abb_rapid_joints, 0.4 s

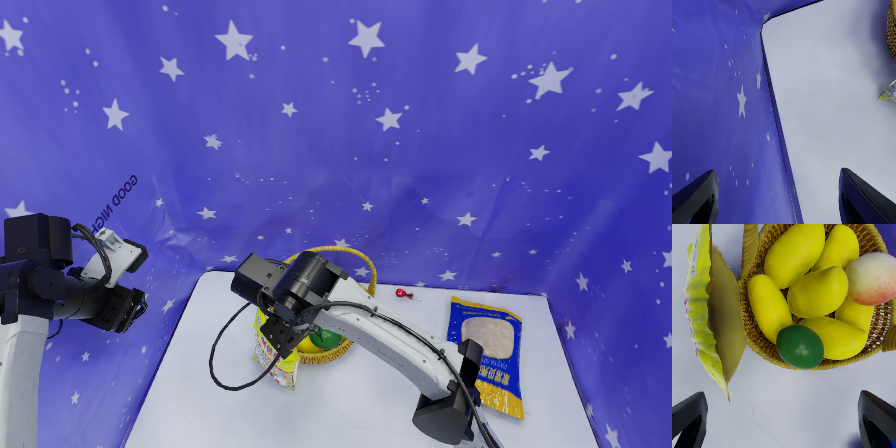R joints 61 127 146 -96 18 18, 264 52 237, 38 3 -93, 60 -77 22, 87. L joints 14 76 99 -84 6 35, 273 358 320, 51 1 -86, -33 -92 -21, 68. Camera -71 3 842, 70 -3 -71, -4 -100 0
T_ROB_R: MoveAbsJ [60.5,127.2,145.7,-95.8,18.4,18.4], vmax, fine, tool0;
T_ROB_R: g_MoveTo 86.6;
T_ROB_L: MoveAbsJ [14.1,76.0,99.3,-83.6,6.3,34.9], vmax, fine, tool0;
T_ROB_L: g_MoveTo 67.9;

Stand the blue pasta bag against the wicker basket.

T_ROB_R: MoveAbsJ [62.1,120.4,130.9,-95.0,23.6,22.9], vmax, fine, tool0;
T_ROB_R: g_MoveTo 85.5;
T_ROB_L: g_MoveTo 68.8;
